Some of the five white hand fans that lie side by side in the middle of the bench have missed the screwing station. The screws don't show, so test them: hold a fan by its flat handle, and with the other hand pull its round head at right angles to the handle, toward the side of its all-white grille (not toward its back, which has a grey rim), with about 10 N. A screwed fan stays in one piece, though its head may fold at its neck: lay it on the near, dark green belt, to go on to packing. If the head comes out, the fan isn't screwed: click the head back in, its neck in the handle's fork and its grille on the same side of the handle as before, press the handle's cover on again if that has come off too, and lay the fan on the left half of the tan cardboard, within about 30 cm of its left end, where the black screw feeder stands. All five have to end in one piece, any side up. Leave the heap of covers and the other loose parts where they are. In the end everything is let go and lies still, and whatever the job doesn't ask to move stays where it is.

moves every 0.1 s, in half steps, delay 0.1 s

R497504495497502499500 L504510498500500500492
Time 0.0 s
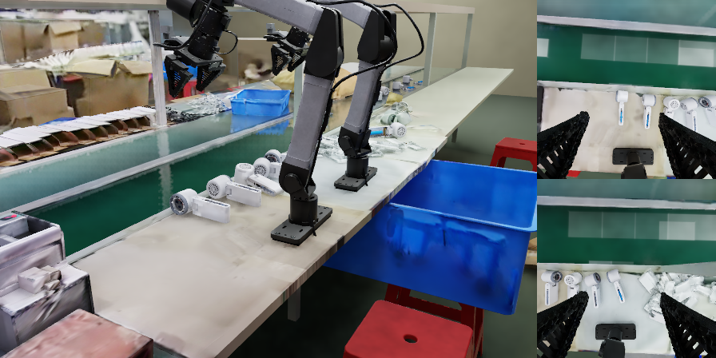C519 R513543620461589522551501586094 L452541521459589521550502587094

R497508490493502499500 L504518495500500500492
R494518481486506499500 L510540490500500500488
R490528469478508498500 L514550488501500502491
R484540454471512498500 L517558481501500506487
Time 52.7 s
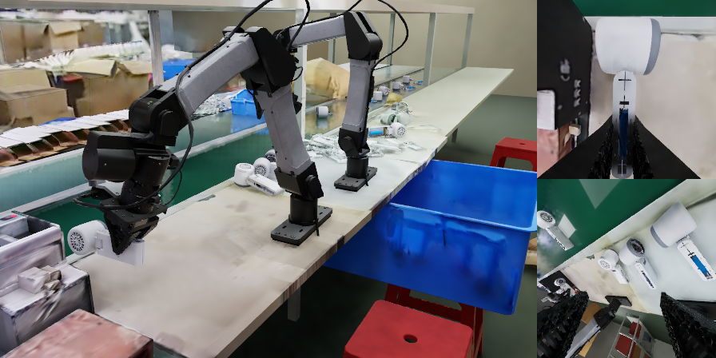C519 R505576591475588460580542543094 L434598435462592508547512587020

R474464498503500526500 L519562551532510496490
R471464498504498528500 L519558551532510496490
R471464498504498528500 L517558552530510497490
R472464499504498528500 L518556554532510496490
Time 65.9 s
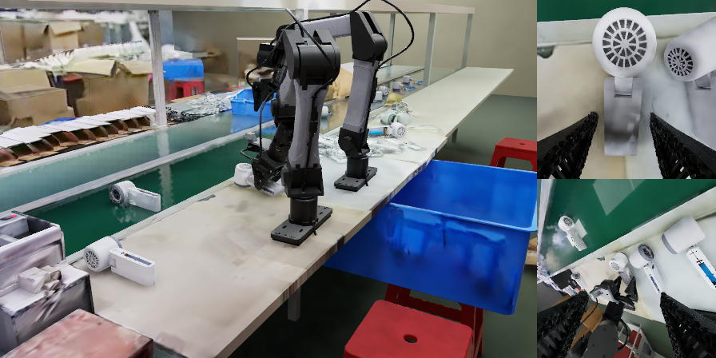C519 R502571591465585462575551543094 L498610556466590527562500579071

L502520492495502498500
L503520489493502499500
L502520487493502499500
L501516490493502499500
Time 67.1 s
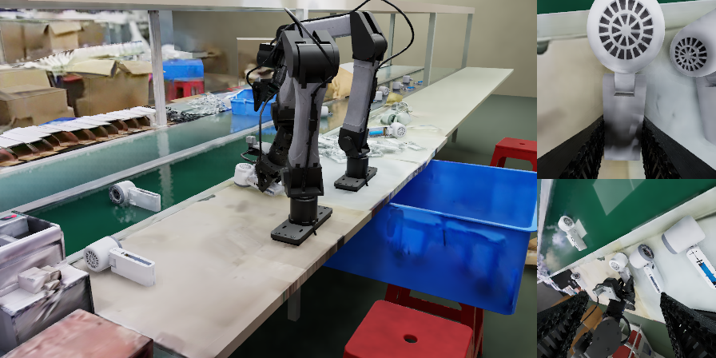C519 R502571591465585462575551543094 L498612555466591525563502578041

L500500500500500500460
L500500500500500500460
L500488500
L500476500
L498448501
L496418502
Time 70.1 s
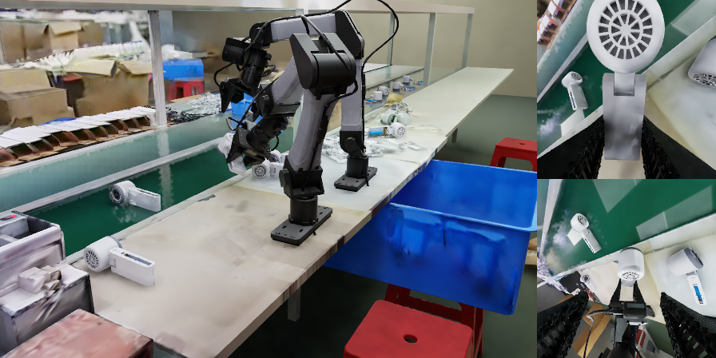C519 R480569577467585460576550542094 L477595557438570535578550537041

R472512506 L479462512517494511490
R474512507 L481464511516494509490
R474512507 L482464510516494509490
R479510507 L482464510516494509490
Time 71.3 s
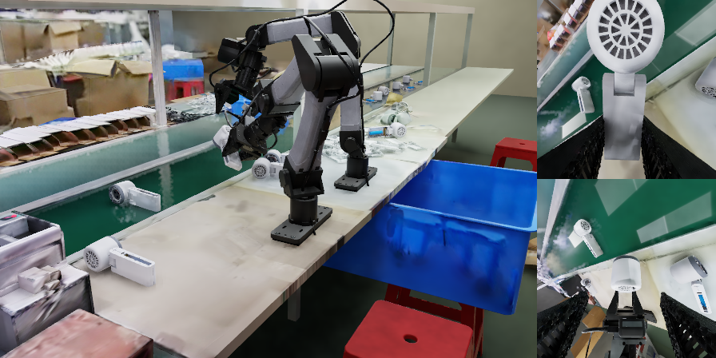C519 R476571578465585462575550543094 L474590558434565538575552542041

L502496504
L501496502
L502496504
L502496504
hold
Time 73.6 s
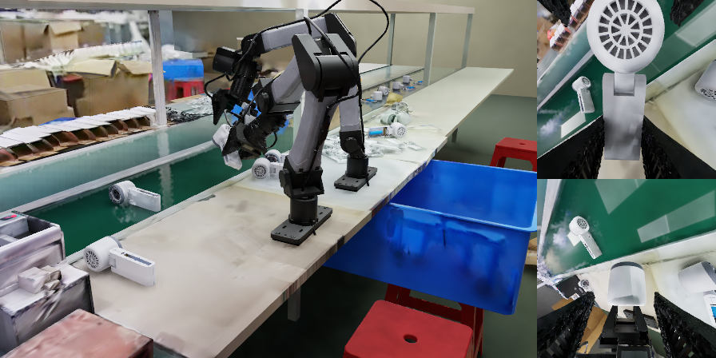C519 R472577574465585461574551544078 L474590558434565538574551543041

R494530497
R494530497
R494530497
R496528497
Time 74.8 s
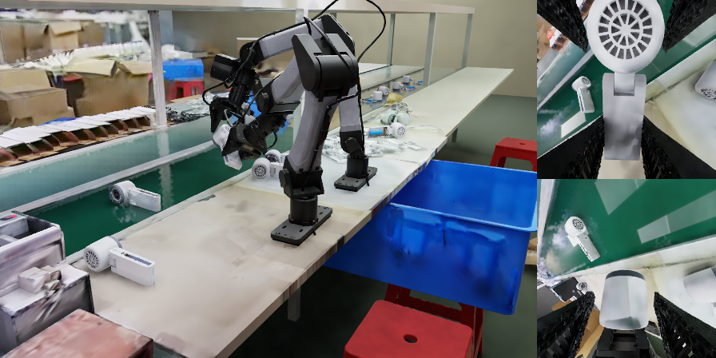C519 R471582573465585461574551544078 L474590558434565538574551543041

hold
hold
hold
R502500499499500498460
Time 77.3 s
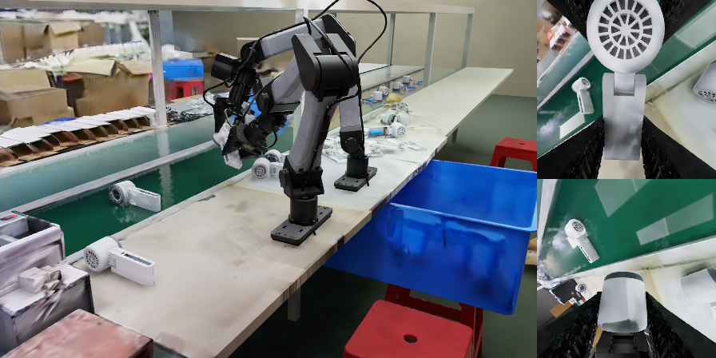C519 R471582574464586463575550544054 L474589559434564539575550543041

R505494493 L500502496
R505494493 L499504494
R505496493 L502504495
R505496493 L502504495
R509492491 L501504493
R512486489 L499506494
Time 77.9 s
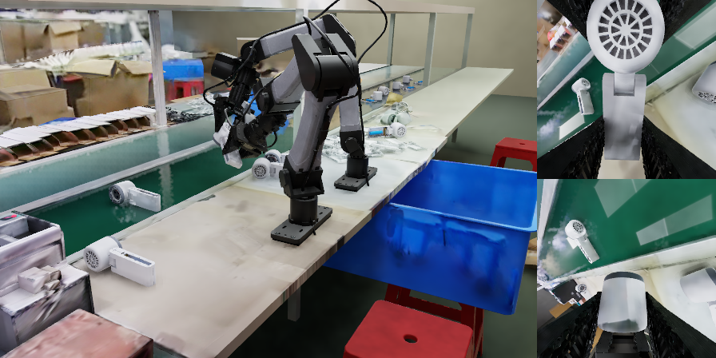C519 R471581574464586464575550544054 L474589559434564539575550544041

R512486489 L499506494
R516484487 L498508492
R517482486495498498490 L499510489
R519482485493498499490 L499512489
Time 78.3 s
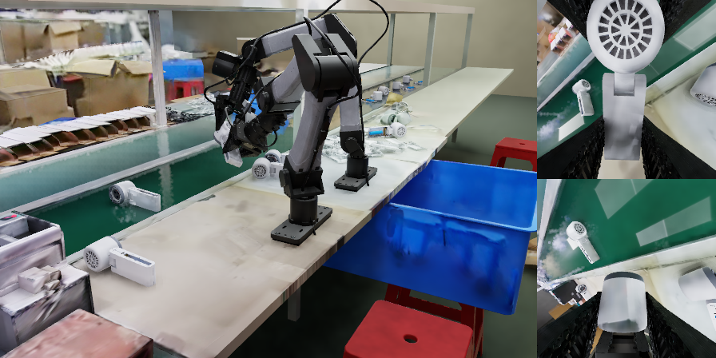C519 R471580575463586465575550544054 L475588560434563540575550544041

R522480481493496499490 L498514488495498498490
R525478479492496498490 L497516486495498498490
R526480477491494496490 L498520483492498498490
R529480475491494496490 L499524482491496496490
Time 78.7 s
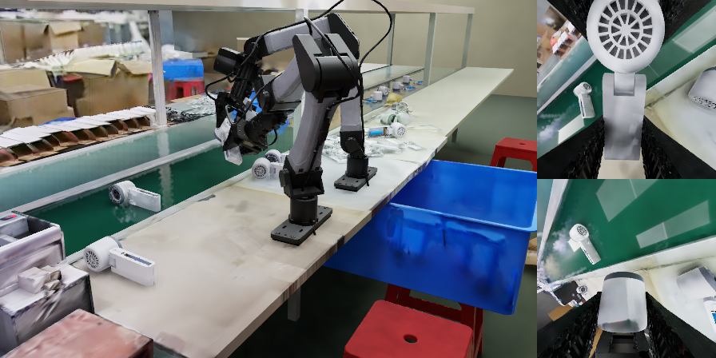C519 R472578576462586467575550544054 L475586561434562542575551543041

R531478474488494495490 L498526480491496496490
R532478471488494495490 L499528478488496495490
R531482469487494493490 L498528476488496495490
R530484467487492493490 L498532476488494495490
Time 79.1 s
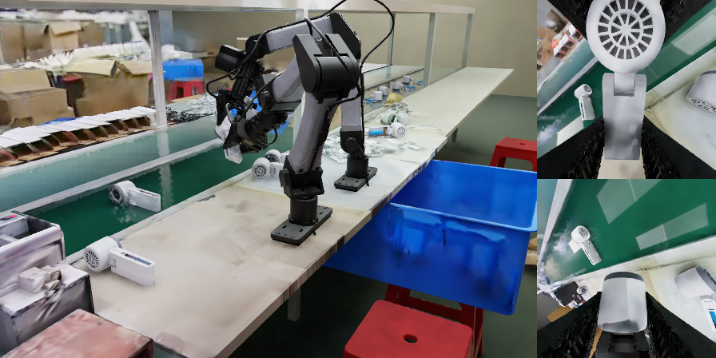C519 R472577576461586468574550544054 L475586562434561544575550544041

R530486467485492494490 L497532474487494493490
R528488468485492494490 L497534474485494494490
R528488468485492494490 L497534474485494494490
R527488467484492493490 L497534474485494494490
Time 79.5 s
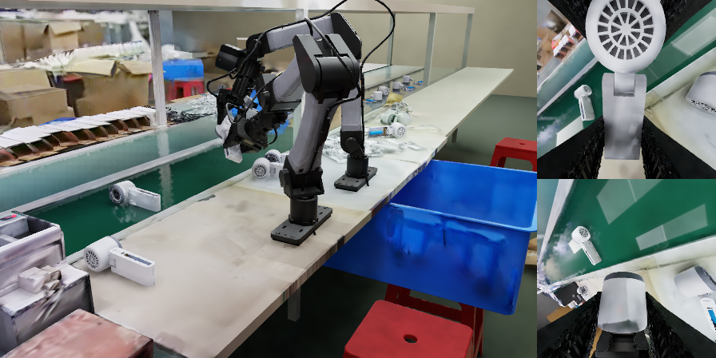C519 R472577577461586469574550544054 L475585562434560544575550544041

R527490467484492493490 L497534474485494494490
R527490467485492494490 L497534474485494494490
R527490467485492494490 L496534472485494494490
R527490467485492494490 L496534472485494494490
R526492468484492493490 L496534472485494494490
R526492468484492493490 L496534472485494494490
R513506470484492493490 L496534472485494494490
R501522472485492494490 L496534472485494494490
R491536475485492494490 L496534472485494494490
R479550478485492494490 L496534472485494494490
R479550478485492494540 L496534472485494494490
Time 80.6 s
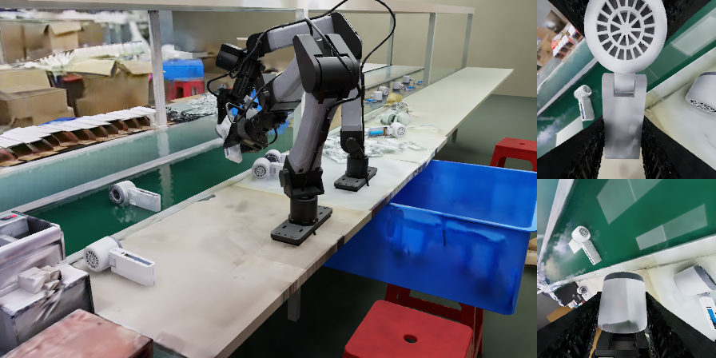C519 R473577576461586468575550544054 L475585562434561544575550544041

R481546478485492494540 L497532474486494496490
R481540486492494498532 L497526479491494496490
R469540506 L499514485
R463542516507500505500 L498506492
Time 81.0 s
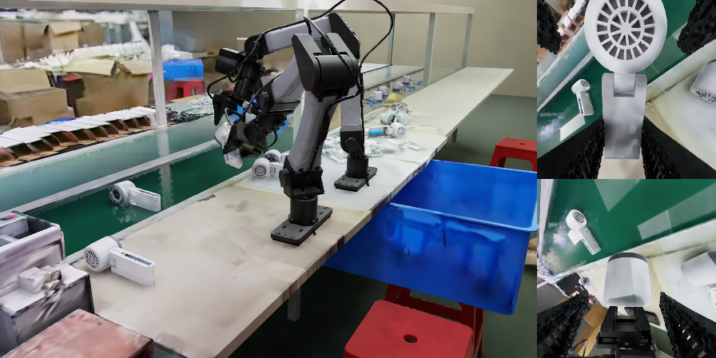C519 R475577571466584458575551542092 L475589559435565539575551542041

R460542519510502506500 L498502496
R460540519510502506500
R468518525509502509500
R477494529510502510500
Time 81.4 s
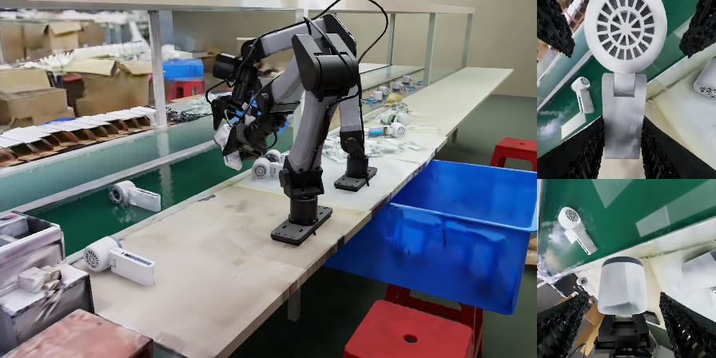C519 R474581571470585457577548542092 L475590558434565538575551542041

R495466541512500514500 L499496503
R508446552515498515500 L499496503
R525434571520496516500 L495498503
R537428580526494518500 L490498503504496498490
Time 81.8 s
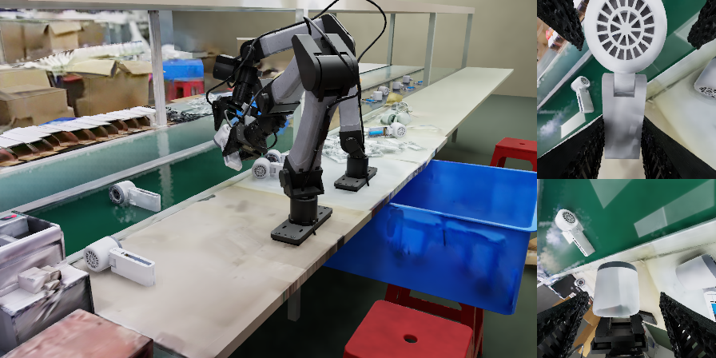C519 R476580574470586459577547543092 L474590558434565538575551542041

R542432573528492519500 L487500505503496496490
R548448574533490518500 L480504509504494491490
R551462577536488519500 L471504514507492487490
R557474583539488517500 L466500521510490485490
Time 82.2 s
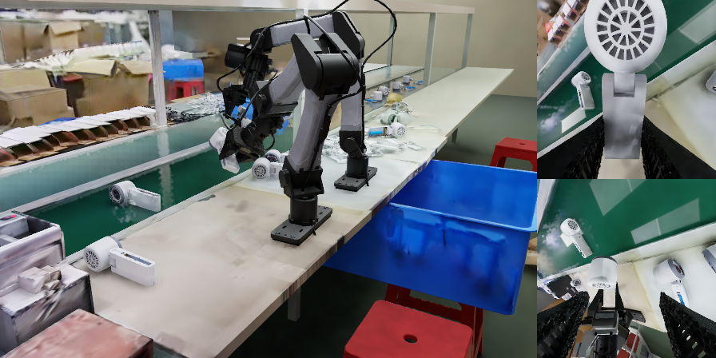C519 R483574584467588466574546549092 L472593556434568533574550545041

R544486563532490512500 L476486531514496488490
R545492562533488509500 L471480539517494486490
R547492568534486511500 L462484539518490483490
R560492581539488513500 L450492537518486479490
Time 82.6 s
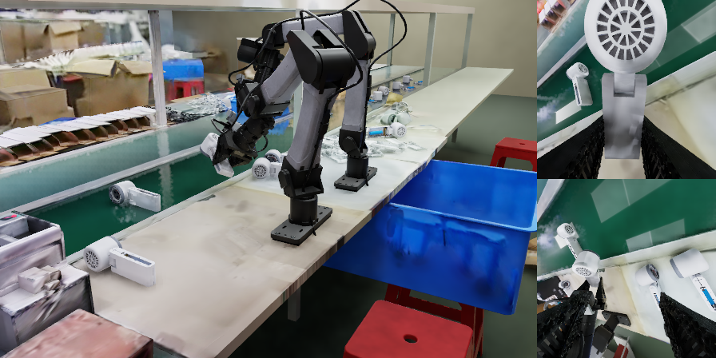C519 R490573593465590475570543557092 L466595555436572528573545552041

R546486566535490513500 L464492534515492482490
R545486564536488512500 L466494534515492482490
R545488569537486514500 L465494535516490480490
R557492583541488512500 L452498533514486476490
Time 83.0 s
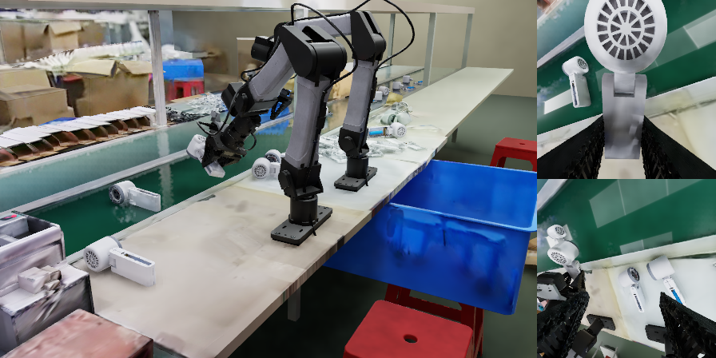C519 R499573601464592484566538565092 L459596557440576525571536560041

R539488567536488512500 L465498528512490480490
R537486567539486513500 L466502526513490477490
R541488574542484514500 L462508526512488473490
R542488577542488514500 L457510526511486471490
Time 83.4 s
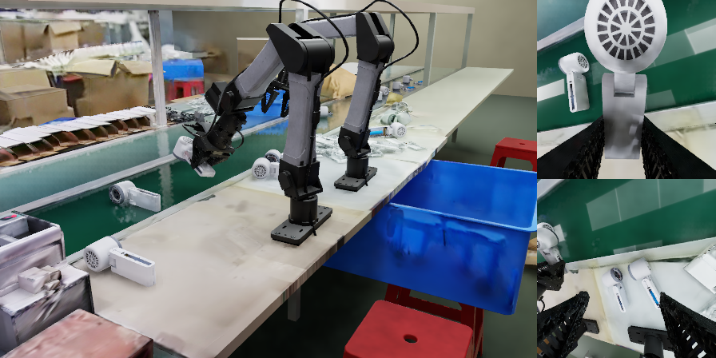C519 R508573609463592491563532571092 L451598558444580523567527569041

R539484583547486515500 L446512527512480468490
R536482583550484516500 L442516527514478463490
R536482583550484516500 L441528526514478463490
R532480578550484516500 L448538522514478463490
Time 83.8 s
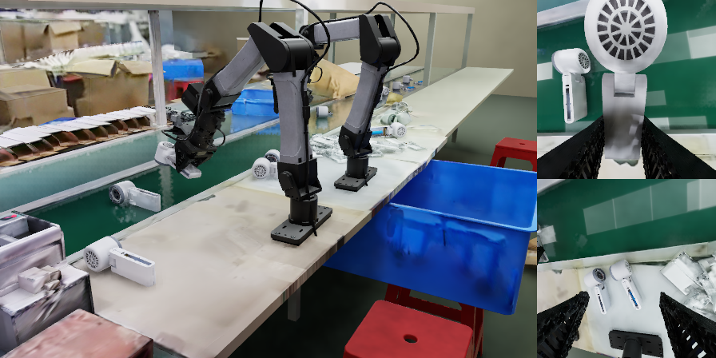C519 R516574618460592501559525577092 L439600559451585519559516579041

R513478561542486514500 L480532518510488469490
R508478555540486515500 L495538521509494475490
R505476554537488514500 L502536520507498480490
R509476554537490514500 L495540521507500484490
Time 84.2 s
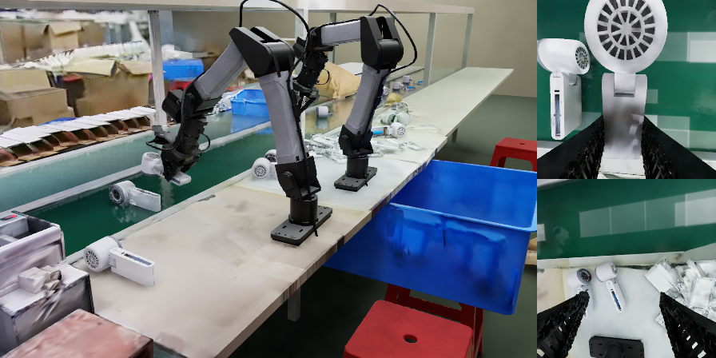C519 R522575624458590510555517582092 L433606559460590517552507585041

R502474545533492514500 L494528519508502489490
R497474540531492515500 L494520522508502493490
R496474539528492514500 L492512527510504497490
R499474539528494514500 L492516527510506497490
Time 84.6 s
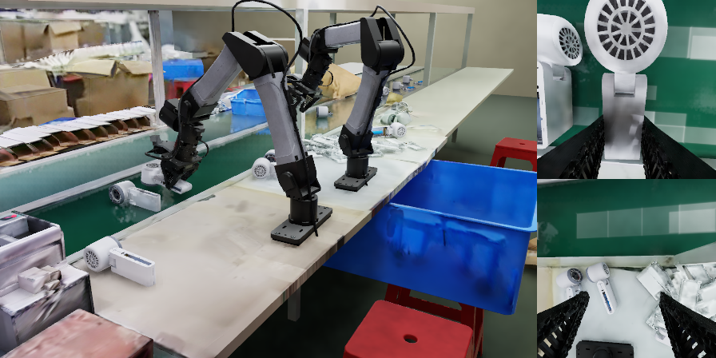C519 R524575627456589514552512585092 L433612559464592515550505587041

R498474538527494512500 L496520525508506498490
R497474536527496512500 L496520523508506498490
R496472534526496513500 L498518522507506496490
R497472536526496513500 L501522518507506496490
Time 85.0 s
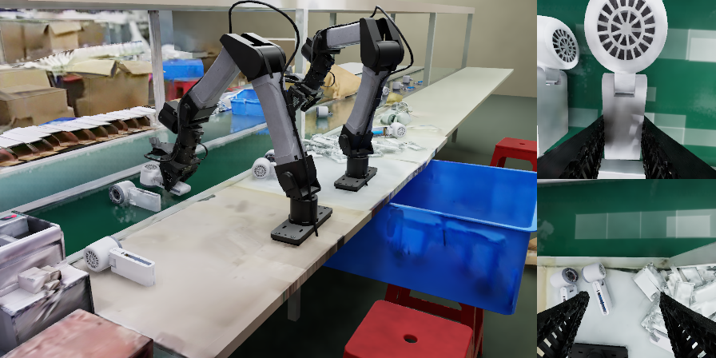C519 R525575629455588517550509586092 L432613560463591516550505587041

R498472538526496513500 L504526516506506494490
R495474532525496512500 L506522515506506494490
R493474529523498513500 L508520514503506494490
R491474525522498511500 L509518513503506494490
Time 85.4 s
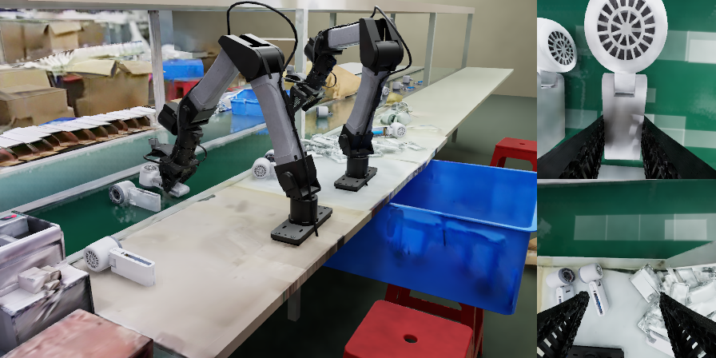C519 R526575630454587518549508587092 L431614560462591517550504587041

R492474527522498511500 L509518513503506494490
R492474527522500511500 L509516513503506494490
R492474527519500510500 L509516511503506494490
R493476524516500509500 L509514511504506495490
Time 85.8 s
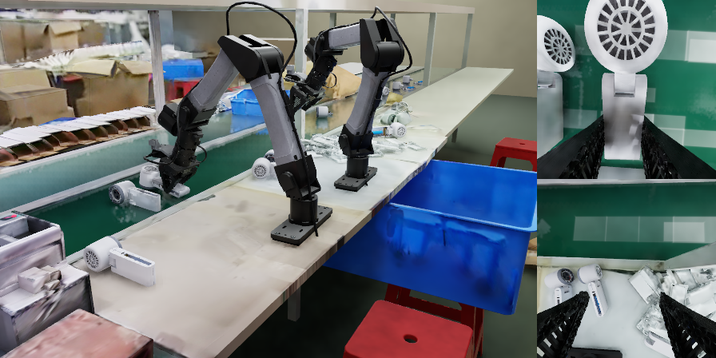C519 R526575631453586520549506587092 L431615561463591517550504587041

R491482521513500507500 L506506511503504496490
R493488516509500504500 L504502507
R496492509506500503500 L502500504
R497496504
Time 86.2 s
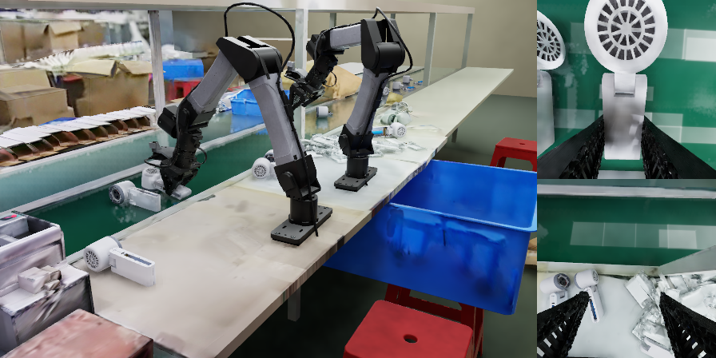C519 R525573634450583525549503587092 L432617561465592519551502586041

hold
hold
hold
R501502497
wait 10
L500498500500500500532
L500498500500500500532
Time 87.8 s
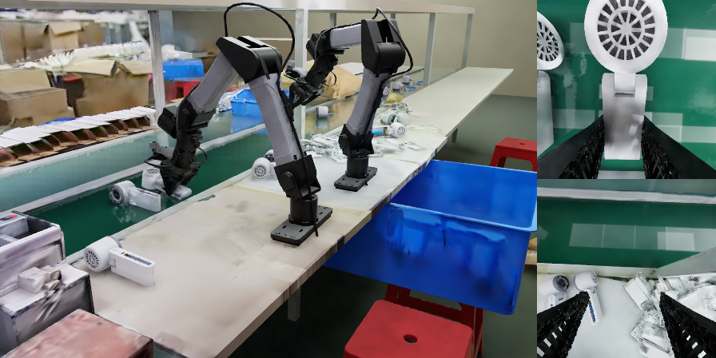C519 R525572634449582527549502587092 L432617562465592519551502586042

L500498500500500500528
L502500499
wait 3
L501488497
L501476497
L504444498
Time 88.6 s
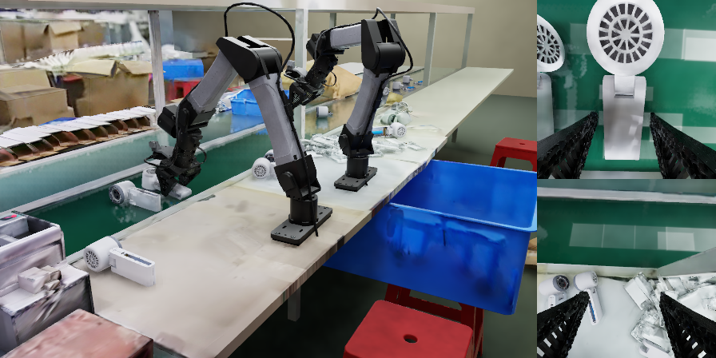C519 R525572634449582526549502587092 L432616562465592519551502586071

L506414499
L523384501
L539364504504498503500
L563380506
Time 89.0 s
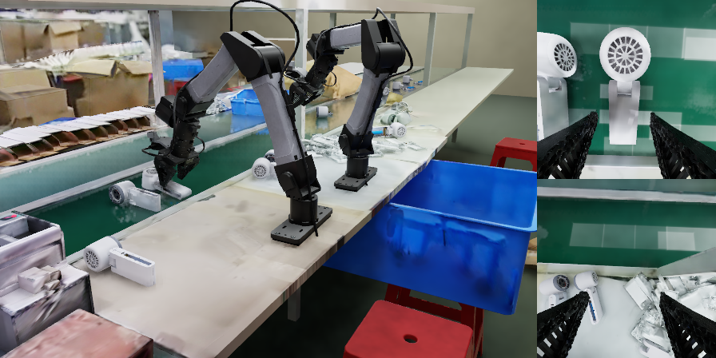C519 R525572634449582526549502587092 L432607563465592519552502585071

L584410507499494498500
L585442501497490495500
L588462497495488496500
L588470495496486497500
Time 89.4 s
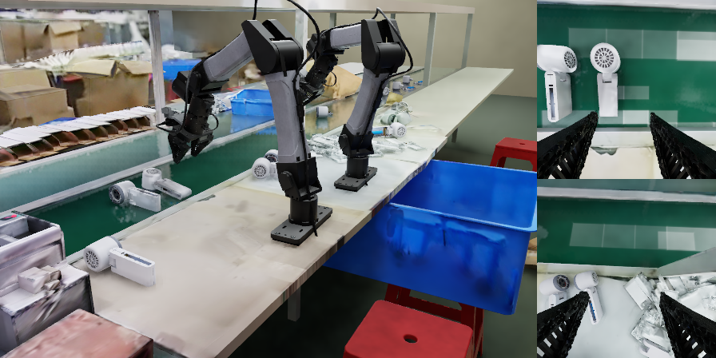C519 R525572634449582526549502587092 L442593568465591522554500584071

L595474494497484499500
L574486485497486499500
L572494481496484497493
L575500484497484499493
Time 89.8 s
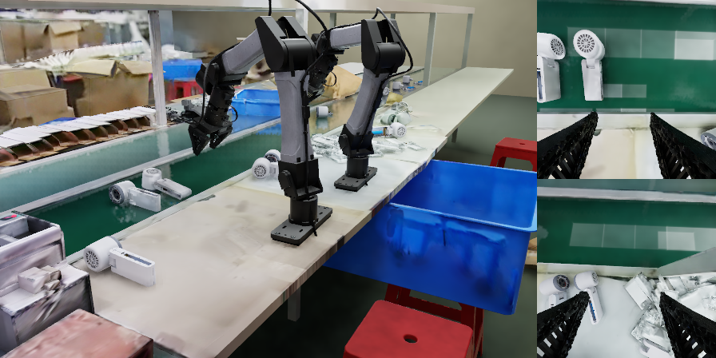C519 R525572634449582526549502587092 L455589572465591522553500585070

L588500486496484500500
L572498486496486500500
L566498484498484501500
L567502481496482502500
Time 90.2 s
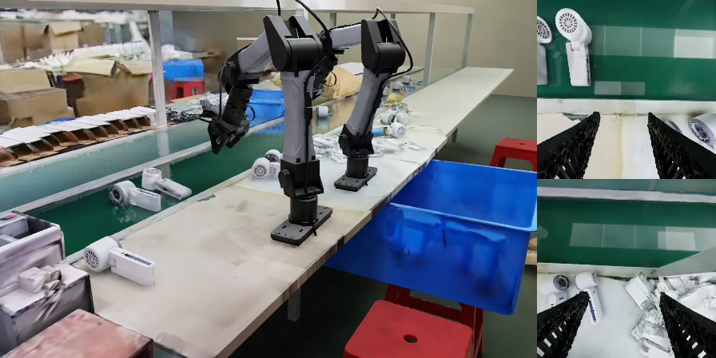C519 R525572634449582526549502587092 L467590574465591521552500585065

L582504482496482502500
L568500483496486502500
L565500480496484502494
L564502479496482502494
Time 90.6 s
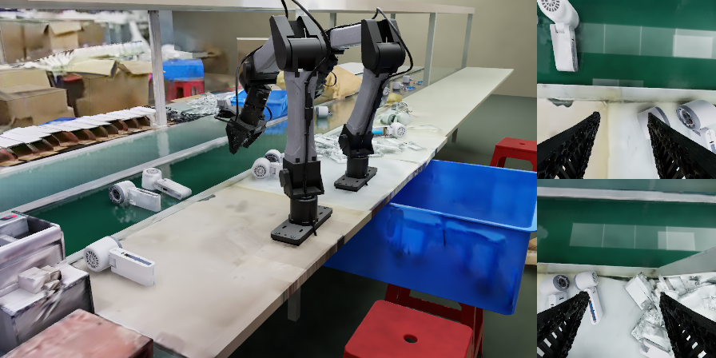C519 R525572634449582526549502587092 L479590577465592521551500586064

L576502481497482504500
L562502480497484504500
L555504476496482505500
L558504477496480505500
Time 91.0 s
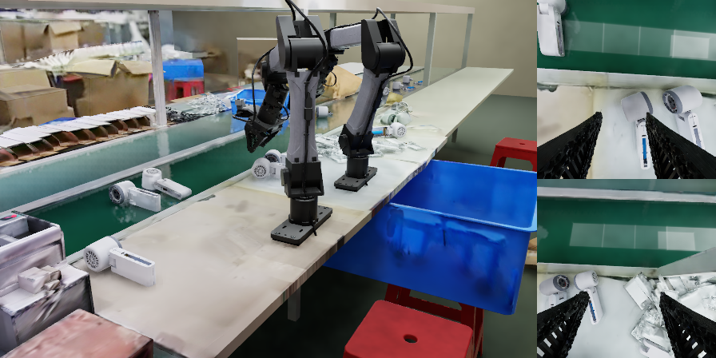C519 R525572634449582526549502587092 L491590580465591521549498587060

L565506480494482506500
L555506484493484504500
L538506486493484504500
L528504489494484506500
